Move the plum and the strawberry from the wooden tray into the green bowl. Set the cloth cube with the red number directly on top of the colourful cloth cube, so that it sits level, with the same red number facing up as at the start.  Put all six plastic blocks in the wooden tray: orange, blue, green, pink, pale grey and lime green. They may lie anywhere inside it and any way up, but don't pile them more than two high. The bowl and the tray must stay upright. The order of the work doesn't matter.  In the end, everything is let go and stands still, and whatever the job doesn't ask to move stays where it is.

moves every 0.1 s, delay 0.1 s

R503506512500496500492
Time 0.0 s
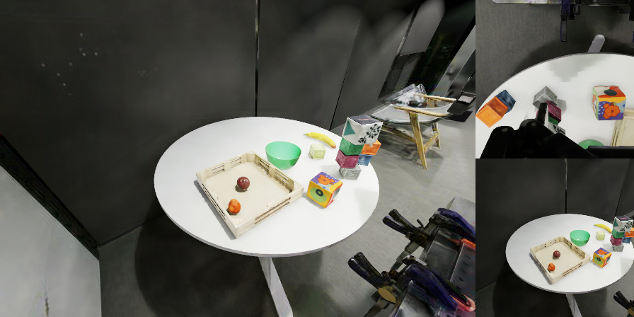C534 R618537342494600508420500441088e663445227

R506513524499492499492
R509519536499488499494
R512523544498487498500
R512523548498486497500
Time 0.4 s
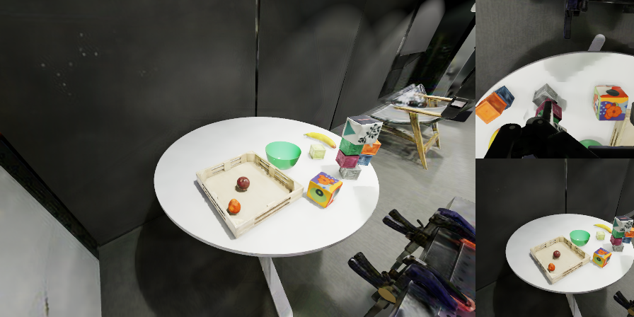C534 R620540347493599508423499436080e662443232

R512523551498486497500
R512523552498485496500
R511523551498486496500
R511523551498486496500
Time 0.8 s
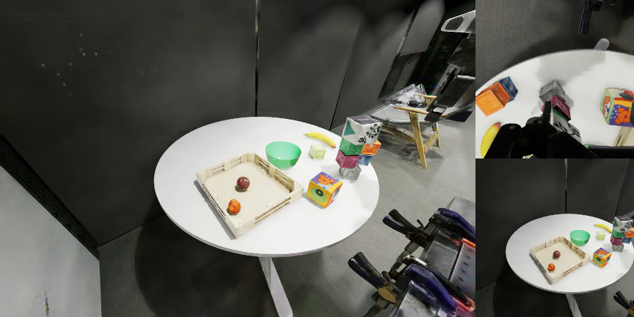C534 R623547358493600505432499427080e657437248

R510524551499486497500
R509524551499486498500
R508524551499487498500
R509525551498487498500
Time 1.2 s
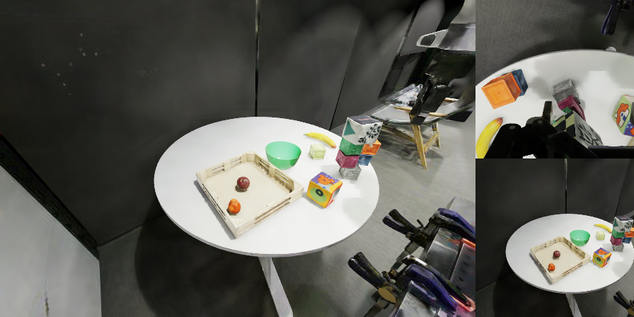C534 R627554370496600503442500419080e650434264

R508524550499487498500
R508526551499487498500
R509527552499487498500
R509527551499488498500
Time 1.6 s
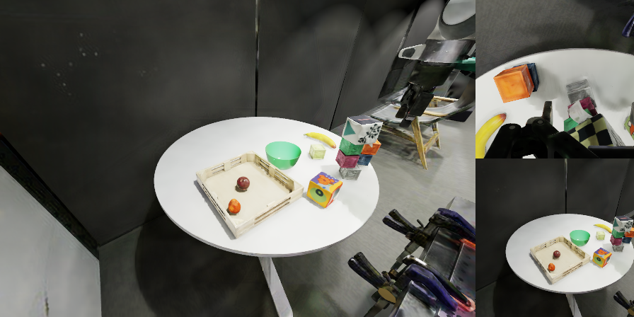C534 R630561382496600501452499412080e641435280

R510528551500488498500
R510529551500487498500
R511527548500488498500
R511526544500489498500
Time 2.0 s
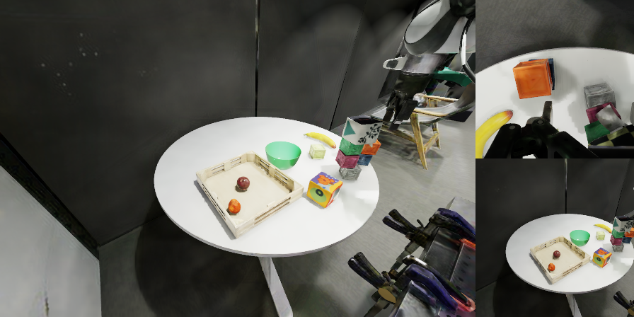C534 R632569394498600500463499407080e632439294

R509524540500490499500
R506521534500491499500
R504518529501493500500
R502514524501494500500
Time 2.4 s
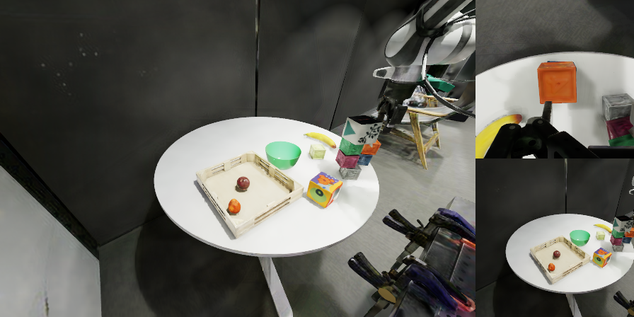C534 R635576403501600499471499404080e627445304

R501511521501495501500
R501507517501496501500
R501506515501497502500
R500507514
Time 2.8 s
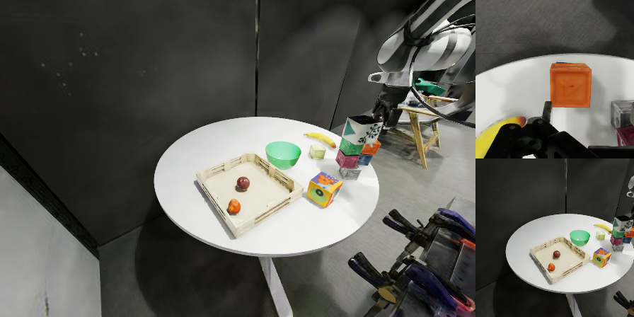C534 R636580406502600499475499403080e625448309

R500507513
R500508512
R499508511
R499506509
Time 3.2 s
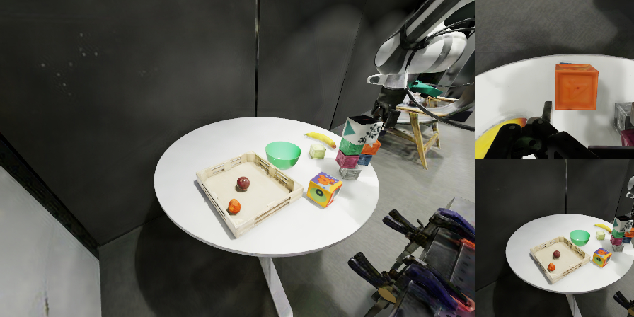C534 R636582408501600499476499403080e625450311

R499503509
R499501508
R499500508
R498500508
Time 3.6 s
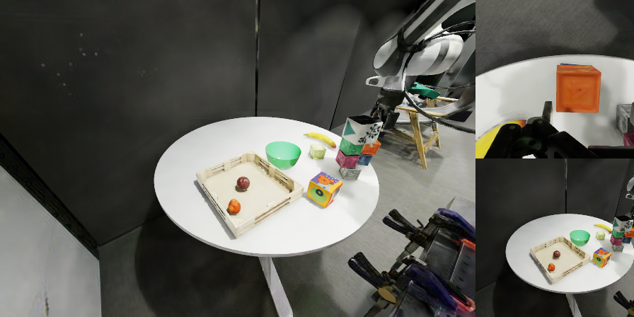C534 R636583408502600498476499403080e624451312

R498500508
R499500506
R500500504
R500501502
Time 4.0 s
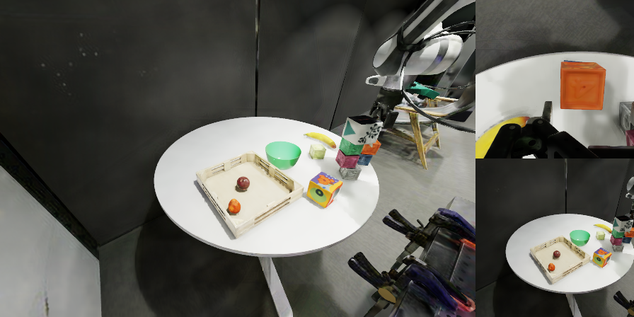C534 R636583410500600499476499403080e625451312

hold
hold
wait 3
R502510499500501500500
R504520498500502500500
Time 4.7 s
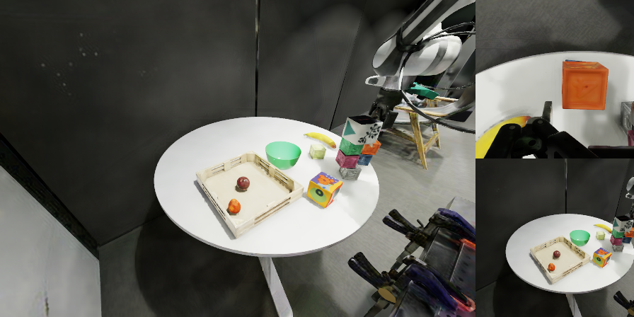C534 R636583410500600500477500403080e625452313

R504520497
R504524497
R502524497
R501520498
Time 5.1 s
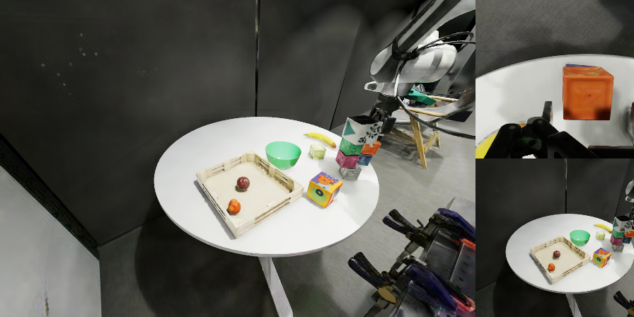C534 R637589410500600500475500403080e624454316

R501518499
R500515499
R500512500
R500508500
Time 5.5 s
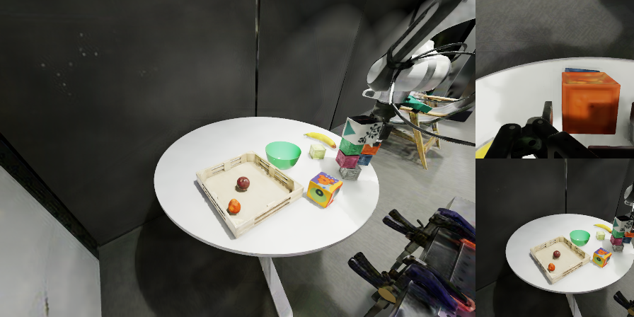C534 R637595409500600500475500403080e624456318

R500507501
R500507501
R500506501
R500506501
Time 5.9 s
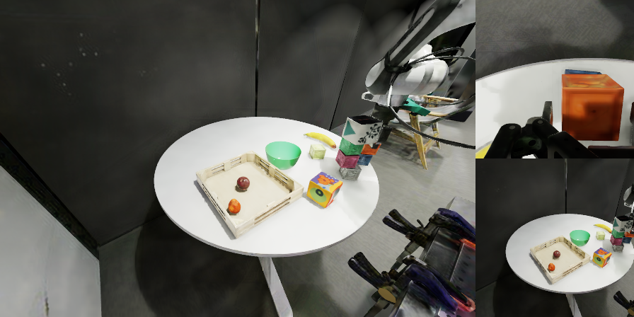C534 R637597409500600500475500403080e623457319

R500507501
R500505501
R500503501
hold
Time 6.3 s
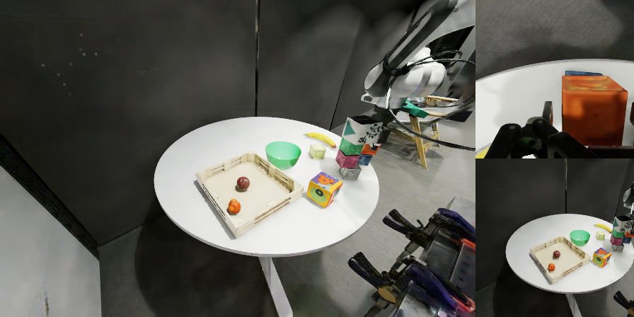C534 R637599409500600500475500403080e623458320

hold
hold
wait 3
R500500499500500500460
R500499499500500500460
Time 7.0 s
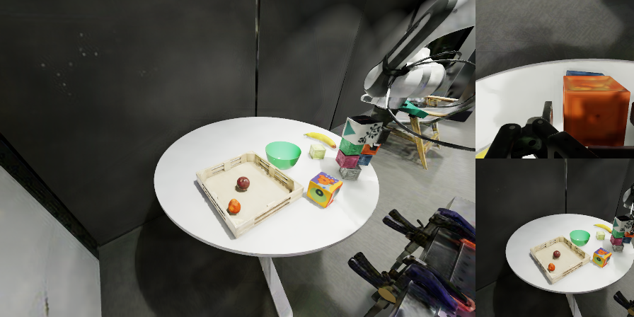C534 R637599410500600500475500403078e623459320

R500498499500500500460
R500498499500500500460
R500497499500500500460
R500497498500500500460
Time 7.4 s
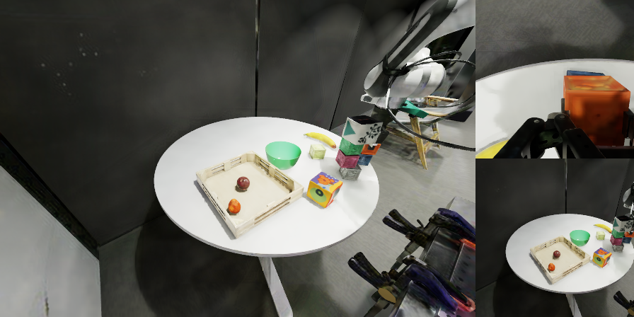C534 R637599410500600500475500403048e623458320

R500483498500500500460
R500469498500500500460
R500446498
R501426495
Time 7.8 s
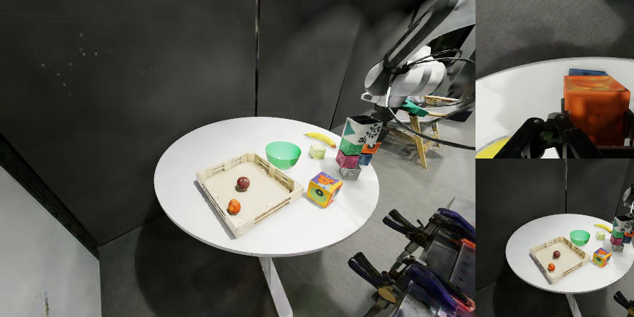C534 R637596411499600501475501403048e624457319

R500413491
R499407488498502499490
R497408485497502499490
R496412483497502498490
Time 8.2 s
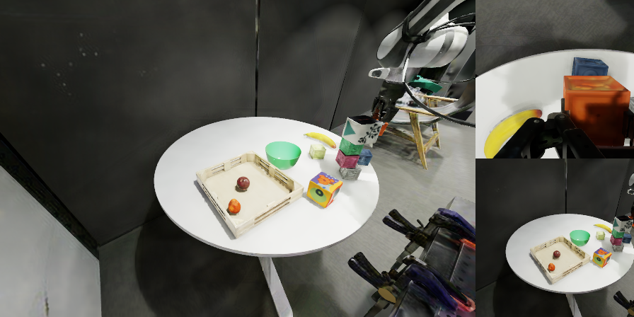C534 R637574413498600502477502403048e627449310

R486419478497505498490
R475426474497509497490
R466444471497511497490
R463459469497511497490
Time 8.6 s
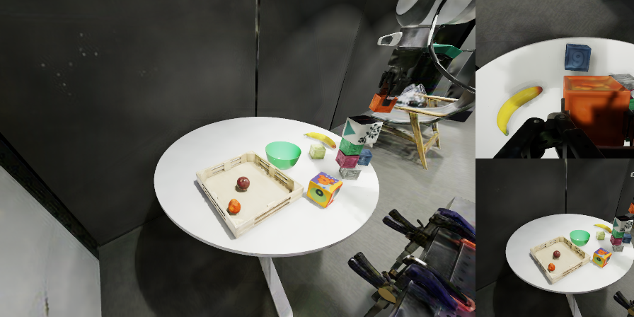C534 R632551411497600502474501403048e631441299

R463471469497511497490
R476483473497509496490
R475489471497509496490
R473492470498510496490
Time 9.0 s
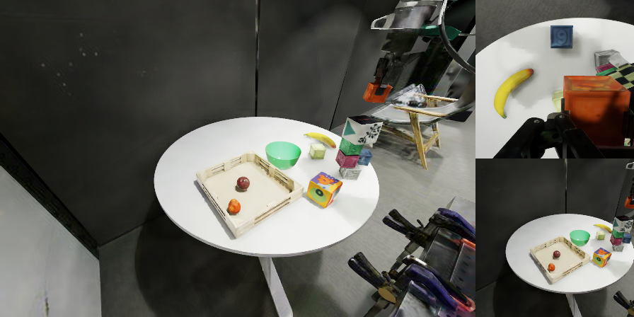C534 R619542407497600502467501406048e632438292

R467492467498511496490
R475492470498509497490
R473494469498509497490
R473496469498510497490
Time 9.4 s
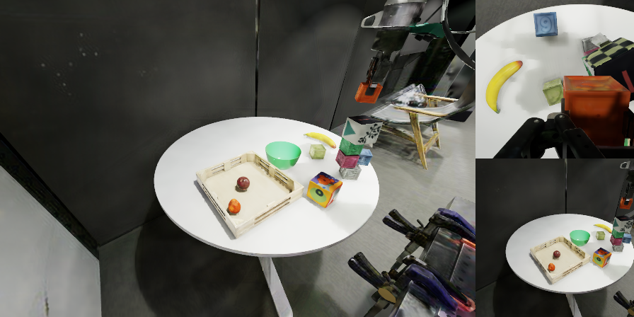C534 R608540402497600501460500408048e632437289

R469497467498511496490
R476498471499509496490
R474500471499509496490
R473502471499510496490
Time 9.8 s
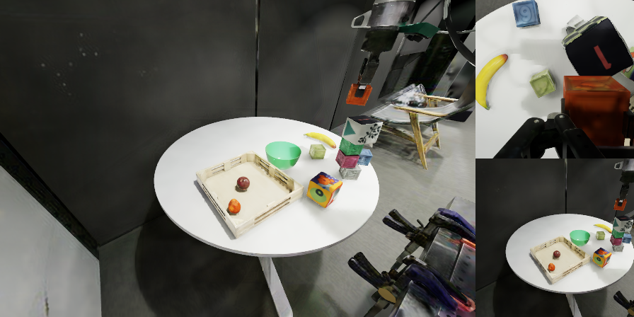C534 R597540397497600500453499412048e631437287

R470504471500511496490
R477503475500509496490
R476505476501509497490
R475507477501509497490
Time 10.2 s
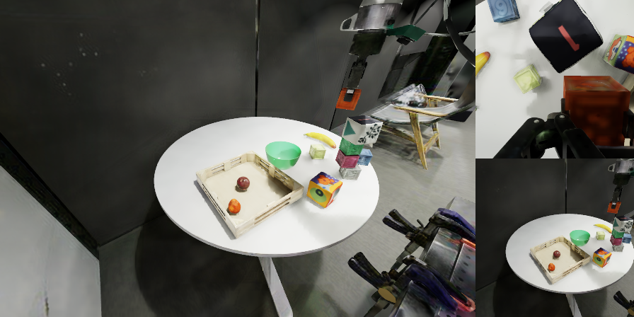C534 R586542391497600499447497415048e629437286

R470509476501510497490
R477508479501509497490
R475511480501509497490
R473514481501509497490
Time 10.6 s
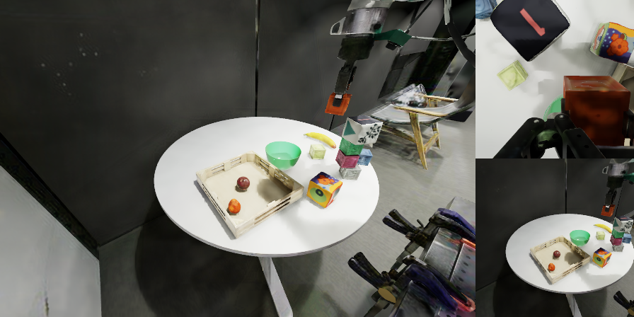C534 R577544386497600498442497419048e627437285

R469517480501510497490
R475516484501509497490
R474518483501509497490
R473520483501510497490
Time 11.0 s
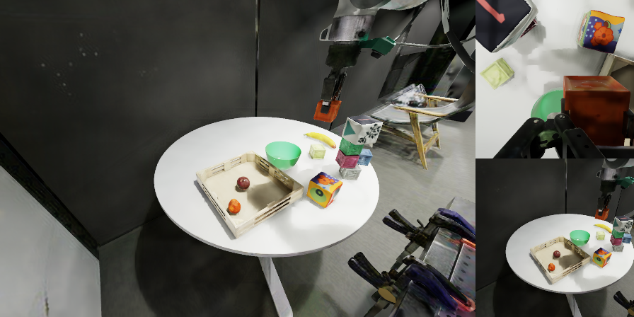C534 R567548381498600499437498423048e625437285

R469522482501510497490
R475519484501509497490
R474521484501509497490
R473523485501509498490
